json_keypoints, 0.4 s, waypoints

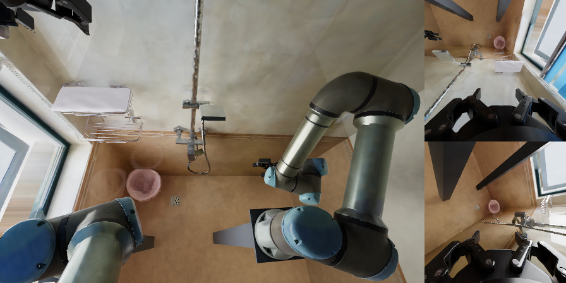R 303 -378 -237, 22 62 -75, 39 65 65, 88. L 371 230 439, 49 1 -87, -1 100 1, 88. Camera -1 -1 700, 44 -14 -88, -6 -99 13
{"right": {"points": [276.6, -452.3, -146.2, 282.5, -413.4, -271.6, 324.0, -342.9, -201.7]}, "left": {"points": [312.4, 228.3, 543.8, 370.2, 283.4, 439.2, 371.4, 175.8, 438.6]}}

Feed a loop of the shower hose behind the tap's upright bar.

{"right": {"points": [351.6, -423.6, -251.6, 378.9, -406.2, -379.1, 385.8, -316.6, -319.9]}}
